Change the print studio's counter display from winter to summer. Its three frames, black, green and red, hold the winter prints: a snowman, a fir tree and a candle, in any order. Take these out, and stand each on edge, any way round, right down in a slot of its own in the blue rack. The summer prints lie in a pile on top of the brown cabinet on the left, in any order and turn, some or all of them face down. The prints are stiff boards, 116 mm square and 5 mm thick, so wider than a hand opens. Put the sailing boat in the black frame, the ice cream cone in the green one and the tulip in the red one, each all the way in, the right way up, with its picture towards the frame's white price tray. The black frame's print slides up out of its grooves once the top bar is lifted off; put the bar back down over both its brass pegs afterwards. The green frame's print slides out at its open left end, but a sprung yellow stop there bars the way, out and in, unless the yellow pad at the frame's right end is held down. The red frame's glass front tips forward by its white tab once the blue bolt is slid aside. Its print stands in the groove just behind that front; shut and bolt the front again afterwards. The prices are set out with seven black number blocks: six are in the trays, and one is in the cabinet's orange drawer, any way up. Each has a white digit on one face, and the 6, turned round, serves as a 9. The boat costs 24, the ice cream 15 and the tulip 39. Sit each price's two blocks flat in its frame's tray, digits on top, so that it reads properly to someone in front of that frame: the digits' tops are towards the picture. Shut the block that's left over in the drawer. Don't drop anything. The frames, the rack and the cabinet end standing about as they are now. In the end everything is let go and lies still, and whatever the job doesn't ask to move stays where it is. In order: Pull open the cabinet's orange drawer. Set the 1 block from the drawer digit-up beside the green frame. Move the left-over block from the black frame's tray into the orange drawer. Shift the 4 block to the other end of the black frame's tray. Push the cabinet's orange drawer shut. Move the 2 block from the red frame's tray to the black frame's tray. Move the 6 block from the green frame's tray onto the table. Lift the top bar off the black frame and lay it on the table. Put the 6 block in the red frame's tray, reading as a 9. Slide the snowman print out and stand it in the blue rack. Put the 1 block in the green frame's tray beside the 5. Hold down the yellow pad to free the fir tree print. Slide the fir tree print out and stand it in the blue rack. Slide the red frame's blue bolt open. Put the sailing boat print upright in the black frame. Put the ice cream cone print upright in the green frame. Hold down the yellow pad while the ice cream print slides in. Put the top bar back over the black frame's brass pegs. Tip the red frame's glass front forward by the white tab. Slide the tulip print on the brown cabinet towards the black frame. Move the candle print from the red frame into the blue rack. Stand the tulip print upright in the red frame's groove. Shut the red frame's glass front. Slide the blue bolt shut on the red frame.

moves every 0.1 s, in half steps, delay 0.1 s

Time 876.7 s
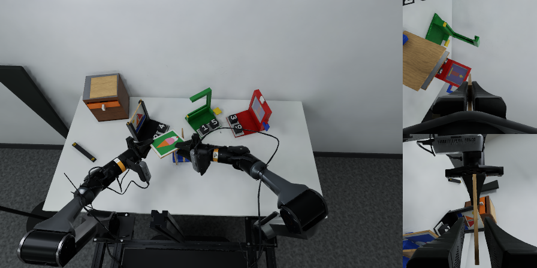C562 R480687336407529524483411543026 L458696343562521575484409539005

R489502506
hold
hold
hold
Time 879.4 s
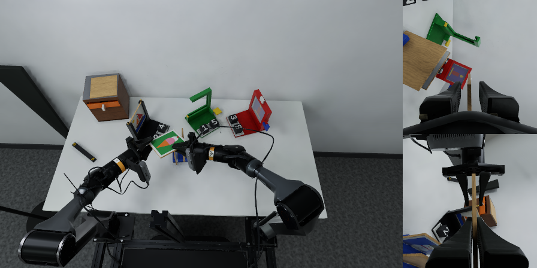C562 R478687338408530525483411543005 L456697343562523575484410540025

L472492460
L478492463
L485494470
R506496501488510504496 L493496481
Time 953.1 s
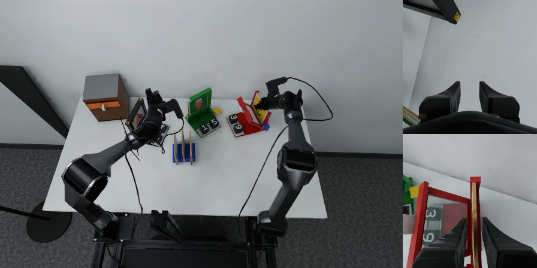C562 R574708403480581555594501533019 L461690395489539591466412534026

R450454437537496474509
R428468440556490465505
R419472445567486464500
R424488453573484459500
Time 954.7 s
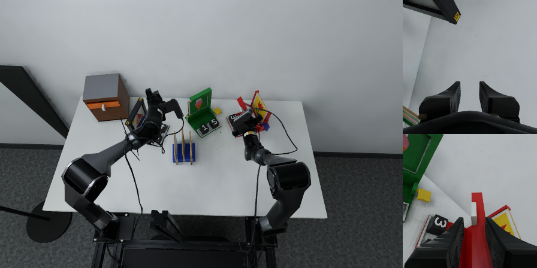C562 R551711391493533594572436527028 L461690395489539591466412534026

R489490506
R493494505
R496498503
hold
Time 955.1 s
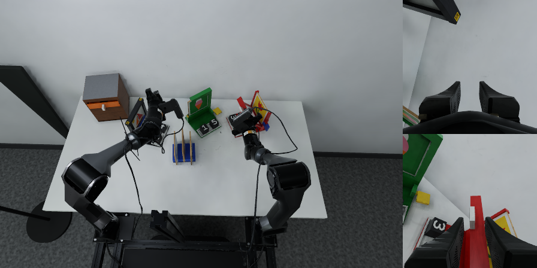C562 R550710391492531595571435527028 L461690395489539591466412534026

hold
hold
hold
R498504512
R496508527
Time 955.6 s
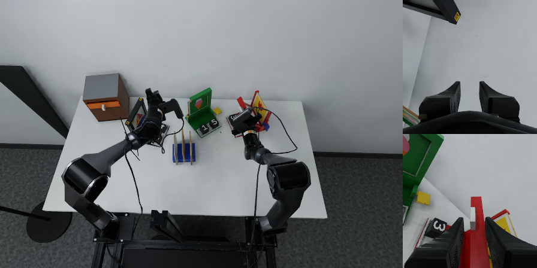C562 R550710392492531595571435528028 L461690395489539591466412534026

R495510535502500500500
R495512535
R497508521
R499500510
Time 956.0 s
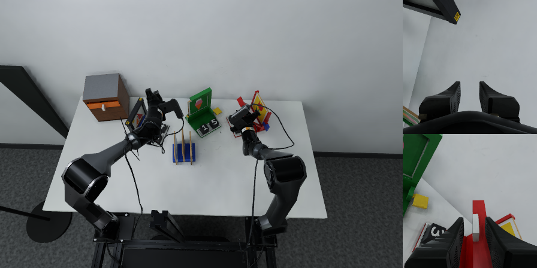C562 R548712397492531595571435528028 L461690395489539591466412534026

hold
hold
hold
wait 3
R500498500500500498472
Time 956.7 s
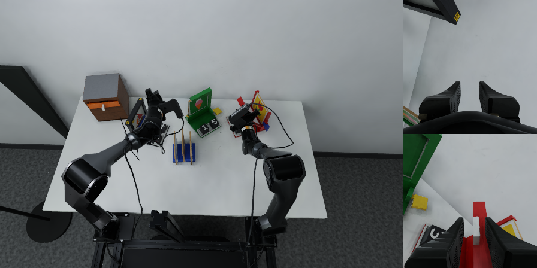C562 R548712398491531595571435528028 L461690395489539591466412534026

R500500500500500498472
R500498500500500498487
R500500500500500500493
R500500500500500500493
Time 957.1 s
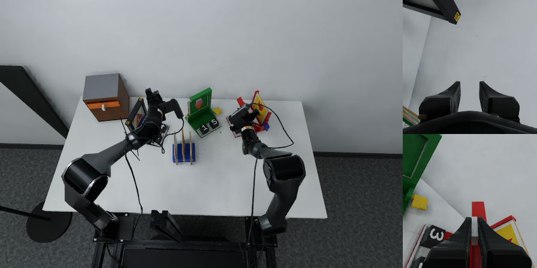C562 R548712398491531595571435528008 L461690395489539591466412534026

R500500500500500500493
R509484503498500510493
R519468505495498523493
R527464508492498529493
R530464510491498532493
R527468508490498530493
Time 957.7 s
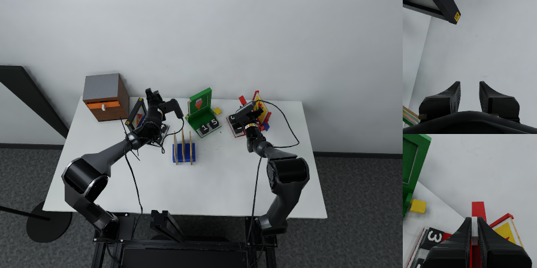C562 R552709399487534593579446530008 L461690395489539591466412534026

R527470508492498527493
R526474508492498526493
R523476507493498523493
R523486507491500522493
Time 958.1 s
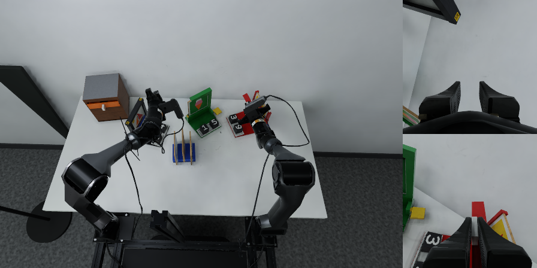C562 R557707401482536591586461533008 L461690395489539591466412534026

R521494507491500522493
R521494507491500522493
R524492509491500522493
R522492509491498522493
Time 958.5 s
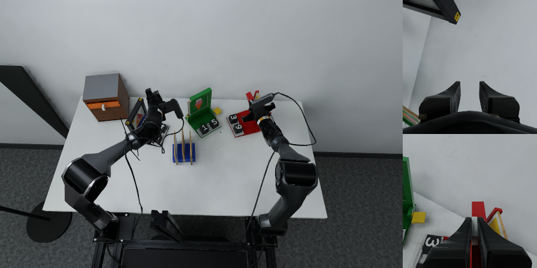C562 R560705402478538590589471534008 L461690395489539591466412534026

R522492509491498524493
R522492509491498524493
R522494509492498526493
R524494511492496527493
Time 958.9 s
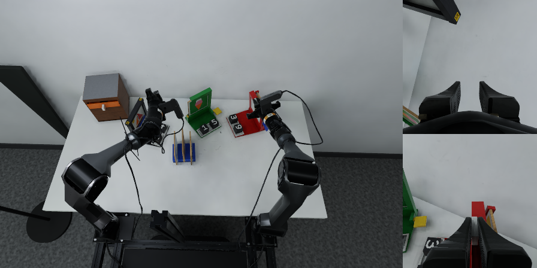C562 R565704404473539588592484535008 L461690395489539591466412534026

R526496510490496528493
R526498508490496528493
R522498509492496526493
R513500506494498515493
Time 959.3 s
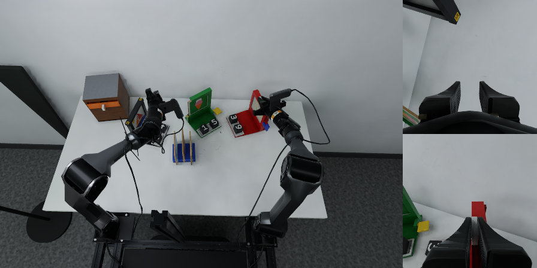C562 R570704405467539586594500535008 L461690395489539591466412534026

R507500503497500507493
hold
hold
hold
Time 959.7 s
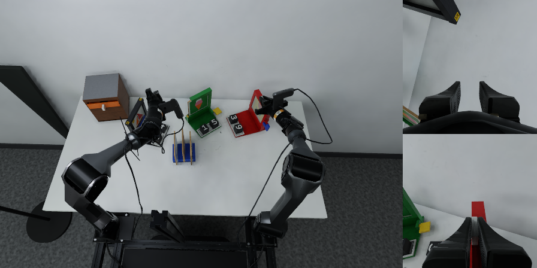C562 R571704406466539585593503536008 L461690395489539591466412534026

hold
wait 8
R500500500500500502521
R500500500500500502521
R507494481500500500515
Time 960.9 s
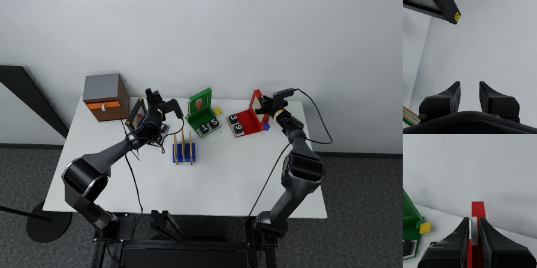C562 R571704406465539585593507535026 L461690395489539591466412534026

R516486459
R518482445503508493500
R515480439507518493500
R512484442509530491500
